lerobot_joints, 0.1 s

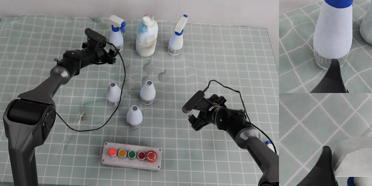R joints 6 85 -42 12 20 -50, 331 -223 71, 48 15 -86, 67 -70 25, 74. L joints -12 125 -91 -83 21 93, 565 105 95, 70 -49 -53, -55 -84 5, 55. Camera -2 3 861, 44 -2 -90, 2 -100 3
{"right_j1.pos": 6.2, "right_j2.pos": 84.9, "right_j3.pos": -42.3, "right_j4.pos": 12.1, "right_j5.pos": 20.4, "right_j6.pos": -50.1, "right_grip.pos": 74, "left_j1.pos": -12.0, "left_j2.pos": 124.7, "left_j3.pos": -90.8, "left_j4.pos": -83.1, "left_j5.pos": 21.4, "left_j6.pos": 93.1, "left_grip.pos": 55}

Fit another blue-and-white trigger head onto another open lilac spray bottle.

{"right_j1.pos": 13.0, "right_j2.pos": 82.5, "right_j3.pos": -37.9, "right_j4.pos": 5.9, "right_j5.pos": 9.3, "right_j6.pos": -36.0, "right_grip.pos": 63, "left_j1.pos": -13.8, "left_j2.pos": 120.2, "left_j3.pos": -88.0, "left_j4.pos": -68.8, "left_j5.pos": 23.7, "left_j6.pos": 77.2, "left_grip.pos": 55}
